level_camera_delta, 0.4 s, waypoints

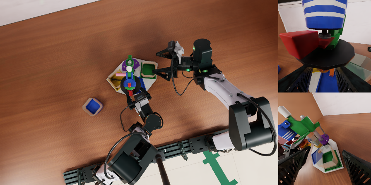R 76 769 157, -96 28 9, 22 47 85, 93. L -32 798 62, -48 2 88, 88 -2 48, 49. Camera 888, 0 100 4, 100 0 0

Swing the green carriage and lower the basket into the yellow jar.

R500500500500500500501 L530488443500500495501
